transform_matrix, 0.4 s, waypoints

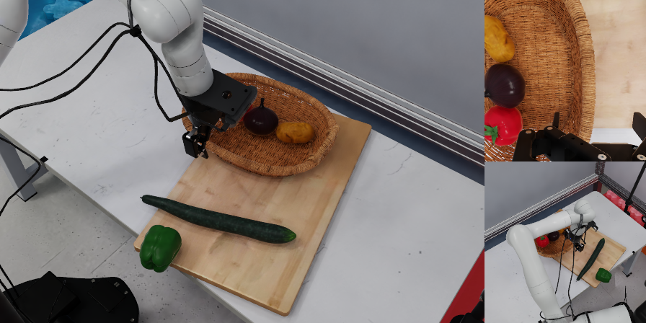R 506 -39 144, 21 12 -97, -84 -49 -24, 89. Camera 214 -774 971, 29 59 -75, 90 -44 0
matrix: 0.507 -0.836 0.210 0.506 -0.862 -0.493 0.118 -0.039 0.005 -0.241 -0.970 0.144; gripper: 0.089

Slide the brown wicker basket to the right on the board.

matrix: 0.522 -0.826 0.213 0.517 -0.853 -0.506 0.131 -0.033 0.000 -0.250 -0.968 0.099; gripper: 0.050
